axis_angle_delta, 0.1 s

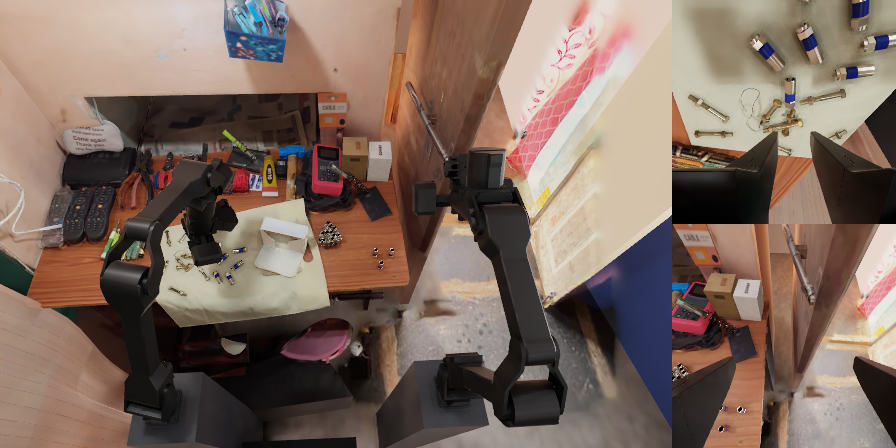R 349 -312 281, 76 -2 -66, 0 -100 2, 86. L 348 266 82, -12 32 -94, -93 -36 0, 23. Camera -141 -42 962, 52 -3 -85, -5 -100 1

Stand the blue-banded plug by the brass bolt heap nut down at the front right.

right position: 0.0 0.0 0.0; rotation: 0.10 -0.99 -0.08 0.1
left position: 0.0 0.0 -1.1; rotation: 0.27 -0.79 0.55 0.4; gripper: 2.4
